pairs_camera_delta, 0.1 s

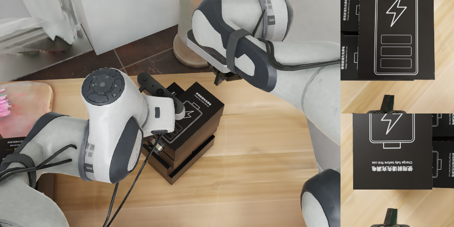R 122 -84 1061, -11 57 82, -71 -62 34, 0. L -49 62 984, 17 31 94, 71 62 -33, 0. Camera 1166, 0 -47 -88

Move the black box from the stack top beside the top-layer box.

R: position x=-8 y=+22 z=+32 rotation rx=+0.6 ry=-0.2 rz=+0.4 grip=-1 | L: position x=+9 y=+13 z=+36 rotation rx=-0.3 ry=-0.3 rz=+0.4 grip=+1
